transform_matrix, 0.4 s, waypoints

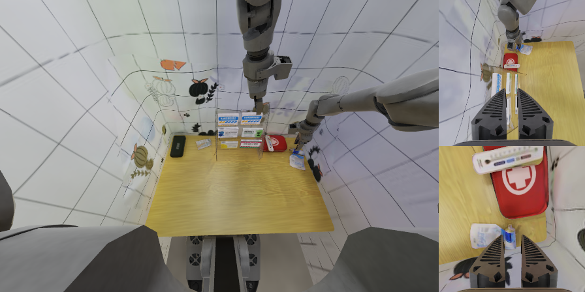R 563 -504 65, 6 -19 -98, 97 -24 10, 49. L 520 -146 402, 23 -27 -94, -97 -4 -23, 31. Base. Head 0 53. Camera 52 25 745, 60 1 -80, 1 -100 0
right matrix: 0.250 0.967 0.058 0.563 0.954 -0.236 -0.185 -0.504 -0.166 0.101 -0.981 0.065; gripper: 0.049
left matrix: -0.026 -0.974 0.227 0.520 -0.963 -0.037 -0.267 -0.146 0.268 -0.225 -0.937 0.402; gripper: 0.031
base: 0.000 0.000 0.000
head: 0.000 0.932

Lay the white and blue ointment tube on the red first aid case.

right matrix: 0.250 0.967 0.056 0.562 0.954 -0.236 -0.185 -0.516 -0.166 0.100 -0.981 0.033; gripper: 0.050
left matrix: -0.027 -0.973 0.228 0.520 -0.963 -0.035 -0.267 -0.146 0.268 -0.226 -0.936 0.402
head: 0.000 0.930
